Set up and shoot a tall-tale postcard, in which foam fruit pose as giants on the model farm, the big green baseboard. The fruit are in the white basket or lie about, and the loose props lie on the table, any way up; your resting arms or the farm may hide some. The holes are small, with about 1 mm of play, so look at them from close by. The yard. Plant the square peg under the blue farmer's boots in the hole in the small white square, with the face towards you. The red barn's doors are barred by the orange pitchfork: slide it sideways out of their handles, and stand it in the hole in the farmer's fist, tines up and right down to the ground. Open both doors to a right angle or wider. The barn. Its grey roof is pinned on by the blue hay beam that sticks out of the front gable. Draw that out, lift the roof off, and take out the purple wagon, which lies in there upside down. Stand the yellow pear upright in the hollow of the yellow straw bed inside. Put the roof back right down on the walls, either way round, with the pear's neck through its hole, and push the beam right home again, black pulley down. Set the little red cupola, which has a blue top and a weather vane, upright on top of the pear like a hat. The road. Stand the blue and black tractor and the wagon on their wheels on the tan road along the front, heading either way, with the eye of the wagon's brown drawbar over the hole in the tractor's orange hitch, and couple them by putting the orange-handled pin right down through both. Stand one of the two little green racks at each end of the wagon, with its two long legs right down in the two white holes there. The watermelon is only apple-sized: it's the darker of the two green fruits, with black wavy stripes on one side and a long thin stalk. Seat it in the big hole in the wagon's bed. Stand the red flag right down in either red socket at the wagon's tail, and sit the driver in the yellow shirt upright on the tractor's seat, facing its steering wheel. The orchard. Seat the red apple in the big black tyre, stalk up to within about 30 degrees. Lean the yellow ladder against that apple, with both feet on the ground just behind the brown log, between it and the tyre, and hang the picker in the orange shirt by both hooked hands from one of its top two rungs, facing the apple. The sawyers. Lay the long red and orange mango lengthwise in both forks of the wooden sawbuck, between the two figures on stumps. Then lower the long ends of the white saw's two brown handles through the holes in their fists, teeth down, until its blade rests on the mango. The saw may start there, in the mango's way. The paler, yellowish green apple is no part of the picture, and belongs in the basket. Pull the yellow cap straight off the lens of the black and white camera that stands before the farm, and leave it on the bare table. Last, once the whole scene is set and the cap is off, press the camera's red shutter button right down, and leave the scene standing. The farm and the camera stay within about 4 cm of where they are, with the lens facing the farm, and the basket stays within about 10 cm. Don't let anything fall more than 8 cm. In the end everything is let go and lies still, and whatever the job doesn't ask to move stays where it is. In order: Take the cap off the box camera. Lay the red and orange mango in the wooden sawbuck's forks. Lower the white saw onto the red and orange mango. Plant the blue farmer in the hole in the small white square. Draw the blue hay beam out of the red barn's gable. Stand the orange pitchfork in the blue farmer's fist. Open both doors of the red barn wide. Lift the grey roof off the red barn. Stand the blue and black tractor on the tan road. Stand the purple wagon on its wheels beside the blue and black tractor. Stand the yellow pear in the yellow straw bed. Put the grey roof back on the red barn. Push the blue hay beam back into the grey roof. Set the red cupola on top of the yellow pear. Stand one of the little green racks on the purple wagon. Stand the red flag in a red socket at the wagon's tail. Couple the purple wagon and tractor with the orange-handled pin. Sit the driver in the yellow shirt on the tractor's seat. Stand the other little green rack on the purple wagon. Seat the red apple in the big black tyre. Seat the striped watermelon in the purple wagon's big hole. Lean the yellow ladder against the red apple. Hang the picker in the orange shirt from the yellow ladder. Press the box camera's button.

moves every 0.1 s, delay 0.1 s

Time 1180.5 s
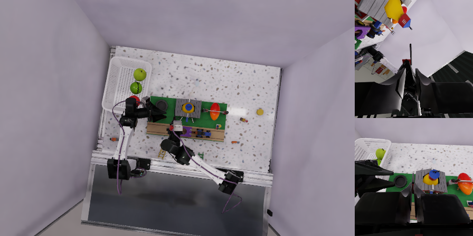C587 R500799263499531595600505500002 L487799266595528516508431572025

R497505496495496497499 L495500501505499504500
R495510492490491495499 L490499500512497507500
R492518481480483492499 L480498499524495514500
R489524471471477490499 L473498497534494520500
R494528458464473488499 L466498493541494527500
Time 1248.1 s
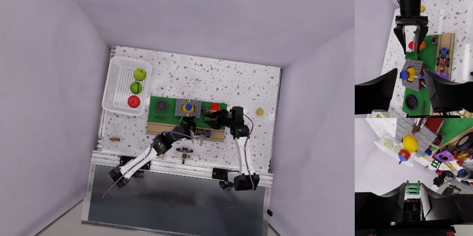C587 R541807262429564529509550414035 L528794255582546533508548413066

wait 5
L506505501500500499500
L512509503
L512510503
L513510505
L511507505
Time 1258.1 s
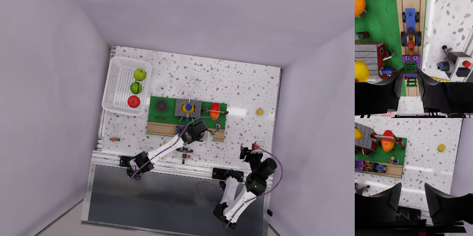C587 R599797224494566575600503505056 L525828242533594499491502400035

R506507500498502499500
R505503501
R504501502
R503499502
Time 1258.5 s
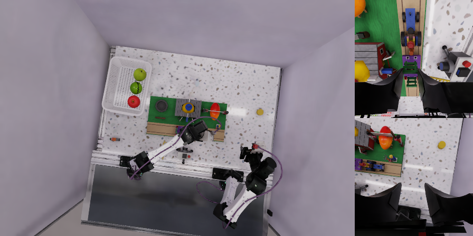C587 R599800223496567574600502504056 L525828242533594499491502400035

R502499502
R501499501
hold
hold
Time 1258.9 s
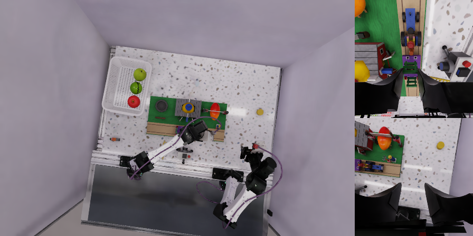C587 R600799224497567574600501504056 L525828242533594499491502400035

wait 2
L500505499
L500509499
L500512499499501499490
L501511499
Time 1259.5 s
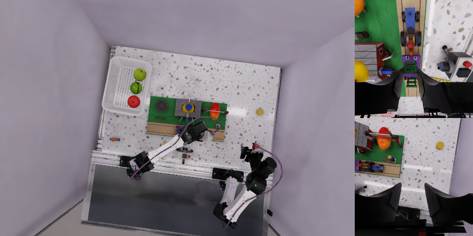C587 R600799224497567574600501503056 L525829241532595498490501400035

L502509500
L503508501
L503508501
L502507501
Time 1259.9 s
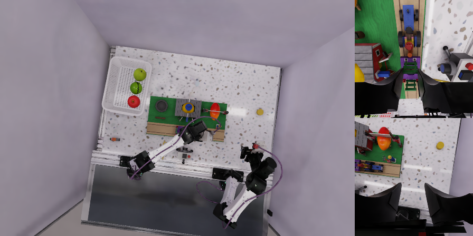C587 R600799224497567574600501503056 L524832241532595497490501400035

L503505501
L502506501
L502505500
L501504500
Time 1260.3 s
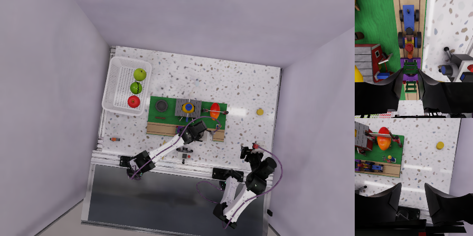C587 R600799224497567574600501503056 L525833241533594498490501400035

L501502500
L501502500
hold
hold
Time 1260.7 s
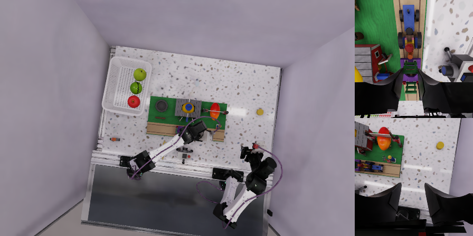C587 R600799224497567574600501503056 L525834241533594498490501400035

hold
hold
hold
hold
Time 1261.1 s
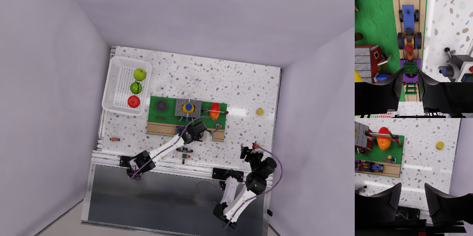C587 R600799224497567574600501503056 L525834241533594498490501401035

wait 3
L500500500
L500502500
L500504500
L501504500
L501502500
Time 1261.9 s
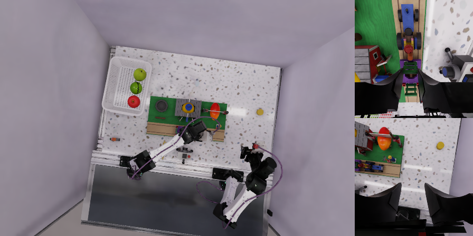C587 R600799224497567574600501504056 L525835241533594497489501401035

hold
hold
hold
L500500501500500500524
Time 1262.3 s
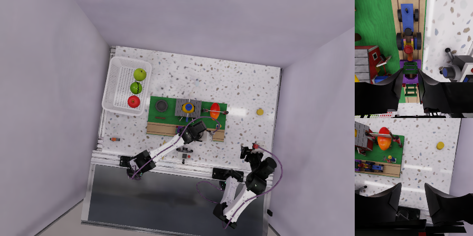C587 R600799224497567574600501504056 L525836241533594497489501401035

L500500501500500500524
L500500500500500500520
hold
hold
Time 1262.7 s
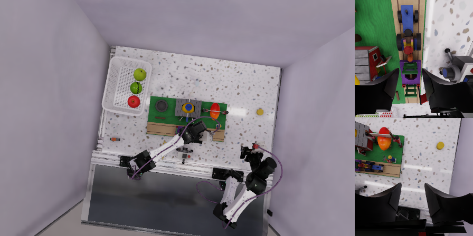C587 R600799224497567574600501504056 L525836241534594497489501401058

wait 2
L499491502501500500500
L499483503501500499500
L496475502
L493467502
L493464501501500499500
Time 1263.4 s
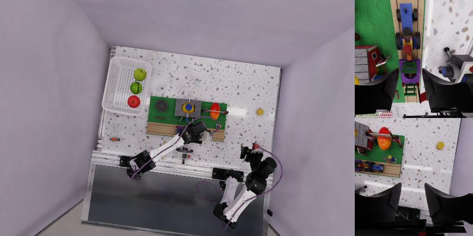C587 R600799224497567574600501504056 L525835240533594496489500401058

L492464501
L493466502
L494469502
L495474502
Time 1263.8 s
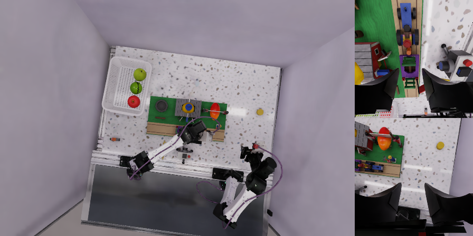C587 R600799224497567574600501504056 L523830240532595496489499401058

L497478502
L498480502
L499481502502500498500
L500480503502500497500
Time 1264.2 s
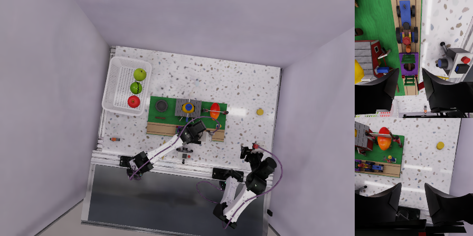C587 R600799224497567574600501504056 L522829240531595495489499401058

L500480503502500497500
L501483503502500497500
L499489502
L499495500
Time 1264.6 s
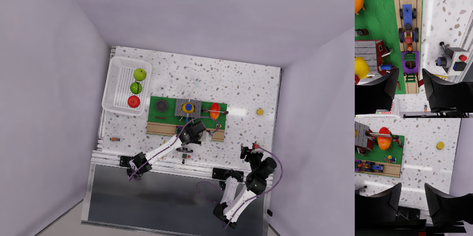C587 R600799224497567574600501504056 L522824241533594497489501401058

hold
L500503500
L501503500
L501503500
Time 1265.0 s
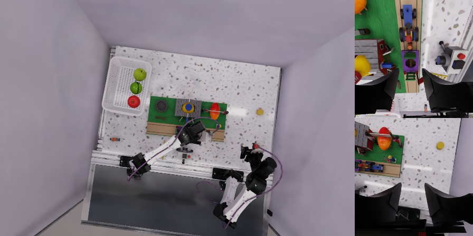C587 R600799224497567574600501504056 L522823241534594497489501401058

L501503500
L501503500
L501503500
L501502500
L501503500
L501502500
L493501511500496500505
L484499522500491500505
L467498541500482499512
L454496553500475499509
L442495556500471498515
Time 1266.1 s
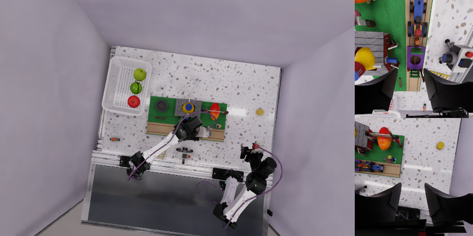C587 R600799224497567574600501504056 L517823248534594500498501400068

L436493552500469498510
L432493545500468497513
L431493542501468497507
L428495537500468497505
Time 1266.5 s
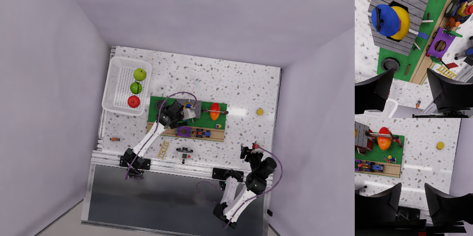C587 R600799224497567574600501504056 L496821267534593511530501405084

L426496533500468497500
L424497527500467497500
L423497522500467497500
L422496515501467497500
